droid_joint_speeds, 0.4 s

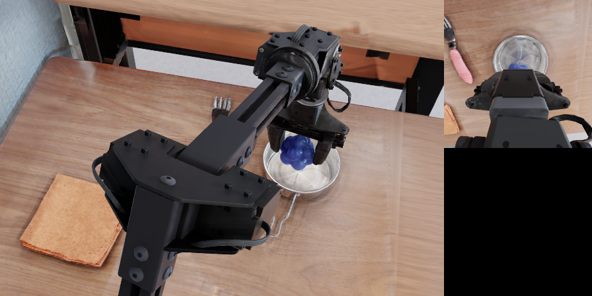R joints -14 34 -13 2 68 -6, 408 -98 71, -1 0 -100, -15 -99 1, 46. Camera -2 -98 628, 56 13 -82, 23 -97 0

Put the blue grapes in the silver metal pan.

[-0.02, 0.06, 0.00, 0.00, -0.06, -0.02, 1.00]
